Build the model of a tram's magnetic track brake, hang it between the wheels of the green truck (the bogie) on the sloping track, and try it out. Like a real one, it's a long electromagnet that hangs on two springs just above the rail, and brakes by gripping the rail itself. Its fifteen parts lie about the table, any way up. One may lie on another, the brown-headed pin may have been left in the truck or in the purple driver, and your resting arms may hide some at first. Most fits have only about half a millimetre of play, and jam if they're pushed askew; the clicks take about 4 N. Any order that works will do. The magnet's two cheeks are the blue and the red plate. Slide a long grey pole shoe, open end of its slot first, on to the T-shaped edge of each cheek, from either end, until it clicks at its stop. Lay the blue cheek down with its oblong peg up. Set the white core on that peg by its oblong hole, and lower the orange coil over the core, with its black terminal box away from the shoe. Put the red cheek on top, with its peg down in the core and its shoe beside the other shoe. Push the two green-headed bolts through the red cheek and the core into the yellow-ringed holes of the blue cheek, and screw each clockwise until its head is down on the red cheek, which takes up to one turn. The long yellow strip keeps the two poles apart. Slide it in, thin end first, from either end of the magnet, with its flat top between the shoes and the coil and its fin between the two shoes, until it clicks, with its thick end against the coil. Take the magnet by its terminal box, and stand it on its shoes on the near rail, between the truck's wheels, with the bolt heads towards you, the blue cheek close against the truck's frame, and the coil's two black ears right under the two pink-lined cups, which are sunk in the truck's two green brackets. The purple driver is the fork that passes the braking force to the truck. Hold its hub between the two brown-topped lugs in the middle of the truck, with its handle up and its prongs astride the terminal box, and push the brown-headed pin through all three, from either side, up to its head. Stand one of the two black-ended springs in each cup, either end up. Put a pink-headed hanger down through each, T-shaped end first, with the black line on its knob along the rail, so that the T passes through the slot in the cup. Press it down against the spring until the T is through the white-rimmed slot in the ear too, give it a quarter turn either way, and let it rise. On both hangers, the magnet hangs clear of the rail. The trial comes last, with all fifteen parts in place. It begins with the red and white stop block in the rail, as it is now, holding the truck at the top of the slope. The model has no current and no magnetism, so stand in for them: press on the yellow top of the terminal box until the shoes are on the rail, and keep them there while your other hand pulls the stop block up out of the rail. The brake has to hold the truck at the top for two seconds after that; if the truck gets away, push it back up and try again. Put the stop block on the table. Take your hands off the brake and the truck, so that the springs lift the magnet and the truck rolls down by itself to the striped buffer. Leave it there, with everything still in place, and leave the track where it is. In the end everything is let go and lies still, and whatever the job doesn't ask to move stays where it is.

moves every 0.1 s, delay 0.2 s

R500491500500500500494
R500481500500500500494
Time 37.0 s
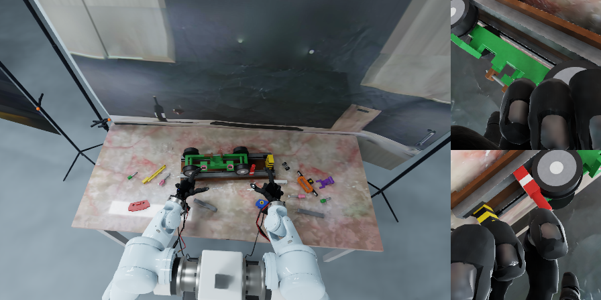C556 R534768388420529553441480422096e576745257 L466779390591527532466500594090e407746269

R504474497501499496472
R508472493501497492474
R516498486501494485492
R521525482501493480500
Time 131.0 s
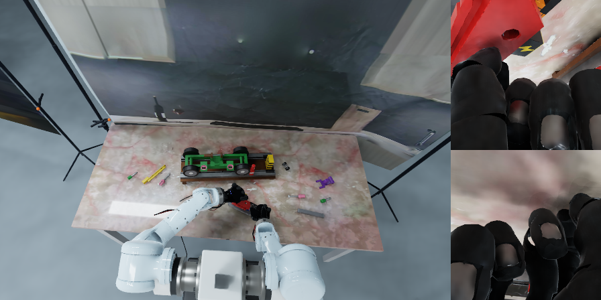C556 R529810364453586519460498408000e570744251 L519800376549584477572477566000e419748307

R492501500 L496509496
R492501500 L496509496
R492500499 L496509496
R492500499 L497509495
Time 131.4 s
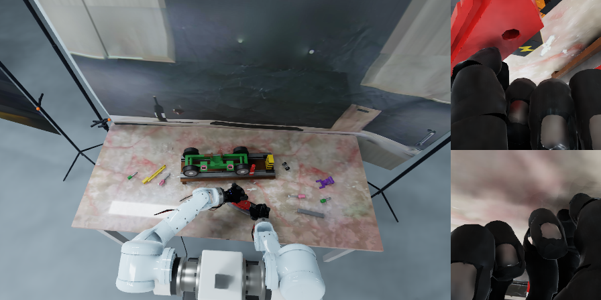C556 R528810365453586519459498409000e569745251 L519800376549584477571477566000e419748307

R493500499 L497509495
R493500498 L497509495
R493500498 L497509495
R493500498 L497509495
R493500498 L497509495
R493500498 L497509495
R493500498 L497509495
R493500498 L497508495
R493500498 L497508495
R493500498 L497508495
R493500498 L497508495
R493500498 L497508495
R498500496 L497509495
R504500494 L497509495
R510492496 L497508495
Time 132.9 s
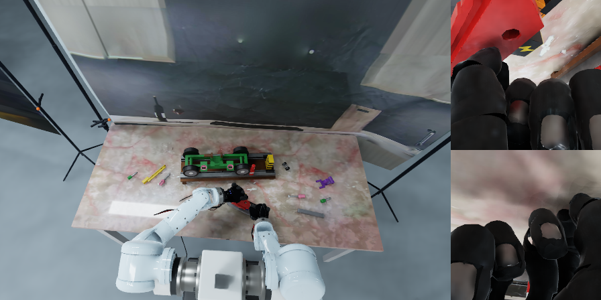C556 R528810365453586519459498409000e569745251 L519800376549584477571477566000e419748307

R515484500 L497508495
R512479505 L497509495
R508480505 L497509495
R504484504 L497509495
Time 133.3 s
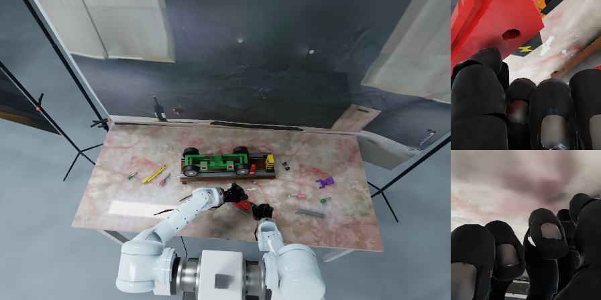C556 R532806364452586518460497408000e572743250 L519800376549584477571477566000e419748307

R503489503 L497509495
R502495502 L497509495
L497509495
L497509495
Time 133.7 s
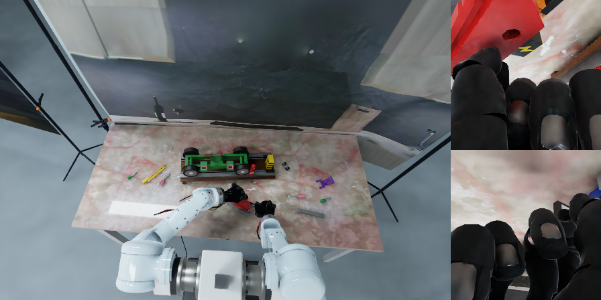C556 R534800366452586518460497408000e574742250 L519800376549584477571477566000e419748307

L497509495
L497509495
L497509495
L497509495
L497510495
R510500499500499499533 L497510495
R520501499499498499533 L497509495
R531501500500499499518 L497509495
R536501500500499498500 L497508495
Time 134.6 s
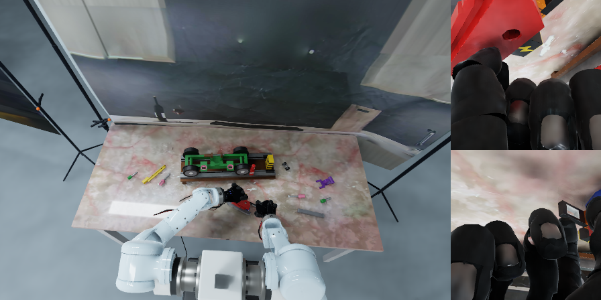C556 R536800365452586517462497408020e576741249 L519800376549584477571477566000e419748307

R533502499 L497508495
R532501500500499498500 L497508495
R535502499500498498500 L497508495
R539502499500498497500 L497509495
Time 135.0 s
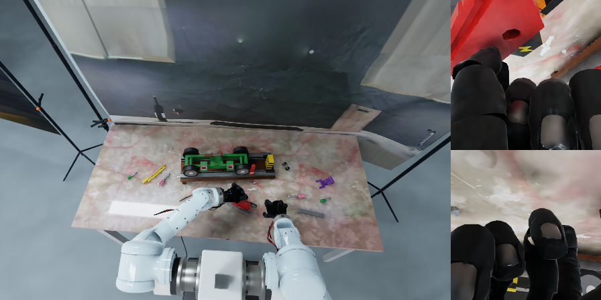C556 R549800365453587516464497407030e582737249 L519800376549584477571477566000e419748307

R525502499 L497509495
R524502499 L497509495
R530502499500499499500 L497510495
R539502499500498497500 L497510495
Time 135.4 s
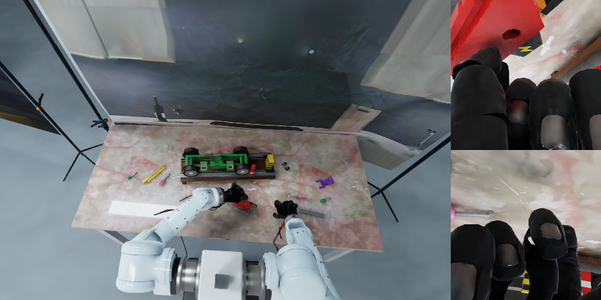C556 R561800365455588515466498406030e588733248 L519800376549584477571477566000e419748307

R524502499 L497510495
R525502499 L497509495
R530502499500499499500 L497509495
R539502499500499497500 L497508495
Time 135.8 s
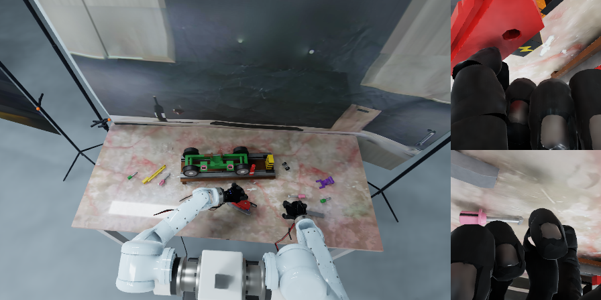C556 R572801364456589513468499405030e592730248 L519800376549584477571477566000e419748307

R524502499 L497508495
R524502499499499499500 L497508495
R530501498499498499500 L497508495
R540501500500499497500 L497509495
